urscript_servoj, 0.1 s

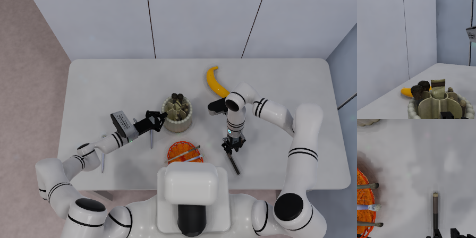R joints 65 87 -146 -70 88 84 31, 269 -192 87, -26 -10 -96, 38 -93 0, 20. L joints -28 -92 155 50 157 -46 -208, 411 67 126, 53 -81 -25, -84 -55 0, 0. Camera -35 30 1269, 35 -1 -94, -3 -100 0
servoj([1.1426, 1.5211, -2.5530, -1.2198, 1.5351, 1.4710, 0.5351]) # right
rq_move(172) # right
servoj([-0.4805, -1.5979, 2.7038, 0.8738, 2.7452, -0.8072, -3.6245]) # left
rq_move(255) # left

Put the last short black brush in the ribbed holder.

servoj([1.1451, 1.5502, -2.5600, -1.1691, 1.5294, 1.4597, 0.5084]) # right
rq_move(173) # right
